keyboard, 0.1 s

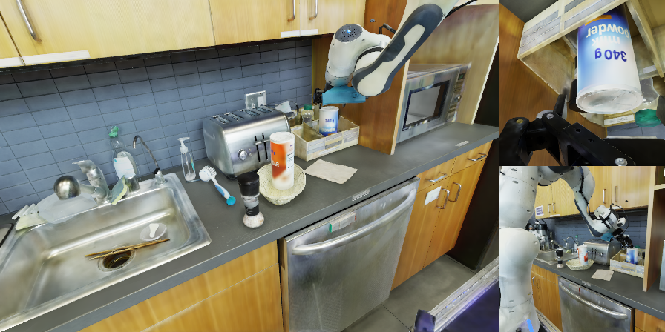R 308 248 984, 10 75 65, -99 -1 15, 87. Camera 450, -5 44 90, 99 10 0

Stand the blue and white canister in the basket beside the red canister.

> d1 f6 w8
